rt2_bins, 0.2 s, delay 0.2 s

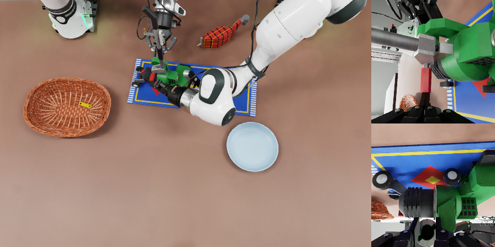R 226 -109 103, 86 -14 -50, 15 99 -2, 27. L 355 -123 112, -53 -75 -39, 7 42 -91, 0. Camera 844 27 1039, -33 -2 -94, -2 100 -2

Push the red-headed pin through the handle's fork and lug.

0 128 128 128 128 128 128 180 128 128 128 128 128 128 254
